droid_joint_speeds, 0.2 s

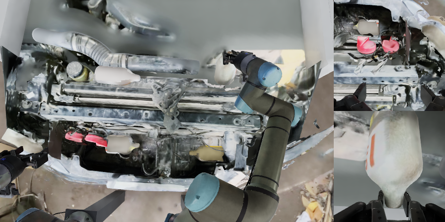R joints 68 -59 75 -139 -62 -29, 845 -376 579, 62 26 -74, -30 95 8, 34. L joints 71 -127 113 -103 -82 -16, 367 358 709, 47 -1 -88, 1 100 0, 88. Camera 357 -122 1530, 21 2 -98, 6 -100 0

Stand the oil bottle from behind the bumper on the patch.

[-0.15, 0.14, -0.14, 0.32, 0.58, -0.74, 1.00, 0.00, 0.00, 0.00, 0.00, 0.00, 0.00, 0.00]
